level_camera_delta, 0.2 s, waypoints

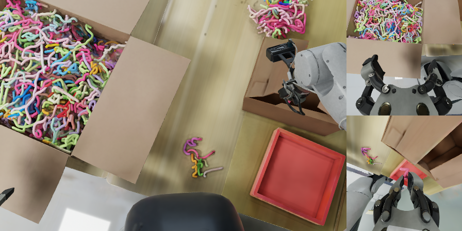R 322 1000 282, -1 100 -1, 95 1 30, 9. L -452 929 51, 27 60 75, 94 -2 -33, 121. Camera 1259, 0 98 22, 100 0 0

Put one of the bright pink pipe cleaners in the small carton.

R508491508500502499491
